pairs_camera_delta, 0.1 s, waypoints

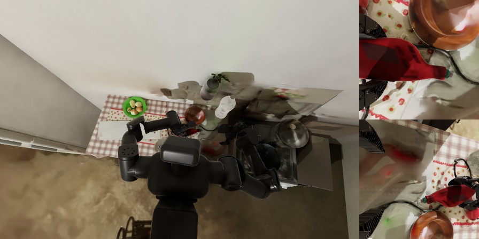R 310 131 1217, -35 28 89, 3 -95 31, 105. L 41 117 1351, 21 23 95, 35 89 -29, 70. Camera 1350, 1 -31 -95

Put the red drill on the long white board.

R: position x=+0 y=+0 z=+0 rotation rx=+0.0 ry=+0.2 rz=-0.1 | L: position x=+2 y=-14 z=-23 rotation rx=+1.1 ry=+1.4 rz=+0.1 grip=-41
